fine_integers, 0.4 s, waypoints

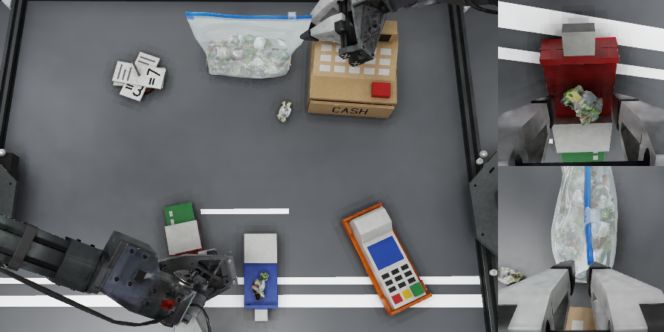R 276 -102 119, 0 78 -62, 100 0 0, 8. L -95 89 32, 24 6 -97, -20 98 1, 43. Camera -158 -16 826, 28 1 -96, 0 -100 -1
27644,-10208,11941,-16851,-16861,-8154,810,-9536,8933,3202,-2904,28784,492,4336

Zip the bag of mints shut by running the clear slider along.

27890,-9905,12160,-16855,-16702,-8252,0,-9304,8537,6061,-3115,28812,410,4392
